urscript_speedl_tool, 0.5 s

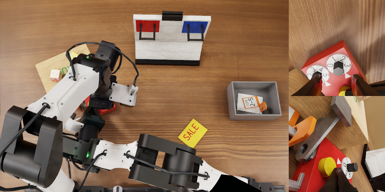R -177 862 264, -2 35 93, 45 -83 33, 0. L -125 835 280, 2 100 4, -13 4 -99, 31. Camera 910, -1 94 33, 100 1 0

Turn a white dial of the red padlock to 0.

speedl(in_tool([0.000, 0.000, -0.001, 0.00, 0.00, 0.00]), a=5) # right
rq_move(255) # right
speedl(in_tool([0.004, -0.013, 0.001, 0.03, 0.01, 0.00]), a=5) # left
rq_move(167) # left
